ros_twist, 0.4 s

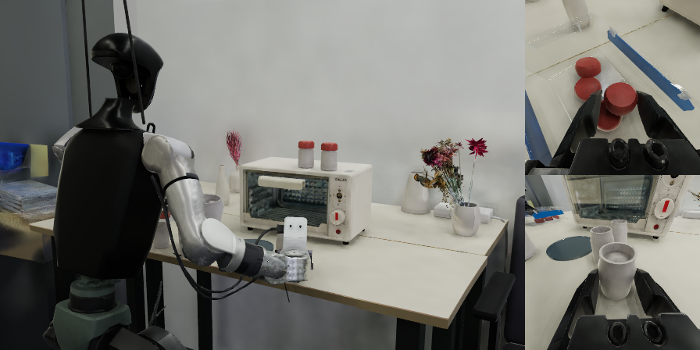R 240 -277 22, 85 48 -21, 49 -87 -1, 41. L 404 230 32, 64 -42 -65, -53 -85 2, 42. Camera -730 -816 412, 83 53 -18, 54 -84 0

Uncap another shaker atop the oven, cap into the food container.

right_twist: {linear: {x: 0.000, y: -0.001, z: 0.000}, angular: {x: 0.00, y: 0.00, z: 0.00}}
right_gripper: {position: 0.030}
left_twist: {linear: {x: 0.001, y: 0.001, z: 0.001}, angular: {x: 0.00, y: 0.00, z: 0.00}}
left_gripper: {position: 0.030}
